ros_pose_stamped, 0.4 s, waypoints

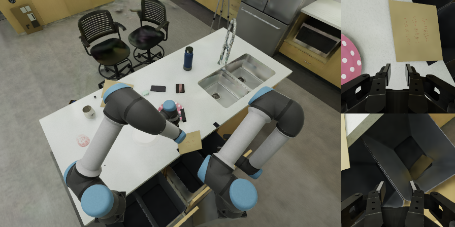R 377 -386 46, 20 20 -96, -1 -98 -21, 40. L 519 -65 162, 2 -19 -98, -100 -9 0, 26. Camera -127 4 1338, 55 -2 -84, -4 -100 0
right_pose: {position: {x: 0.3772, y: -0.3856, z: 0.0465}, orientation: {x: -0.990, y: 0.014, z: -0.097, w: 0.104}}
right_gripper: {position: 0.0399}
left_pose: {position: {x: 0.5188, y: -0.0655, z: 0.1620}, orientation: {x: 0.736, y: -0.670, z: 0.071, w: 0.064}}
left_gripper: {position: 0.0257}

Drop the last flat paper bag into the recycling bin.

right_pose: {position: {x: 0.3991, y: -0.3628, z: 0.0332}, orientation: {x: -0.959, y: -0.007, z: -0.081, w: 0.273}}
right_gripper: {position: 0.0402}
left_pose: {position: {x: 0.5189, y: -0.0656, z: 0.1623}, orientation: {x: 0.736, y: -0.670, z: 0.071, w: 0.063}}
left_gripper: {position: 0.0256}
